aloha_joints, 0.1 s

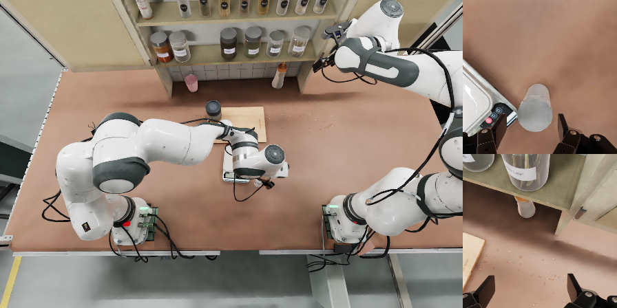R joints 50 -4 -38 -121 1 136 -10, 601 -393 340, 32 12 -94, 36 -93 1, 84. L joints -59 33 -22 -103 17 131 -39, 141 -104 98, 1 2 -100, -77 -64 -2, 65. Camera -92 24 1048, 36 1 -93, -1 -100 -1
[-1.023, 0.575, -0.384, -1.805, 0.292, 2.293, -0.680, 0.76, 0.866, -0.072, -0.665, -2.108, 0.024, 2.382, -0.180, 1.00]

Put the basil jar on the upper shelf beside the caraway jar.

[-1.032, 0.644, -0.369, -1.779, 0.317, 2.344, -0.691, 0.72, 0.866, -0.072, -0.665, -2.108, 0.024, 2.382, -0.180, 1.00]
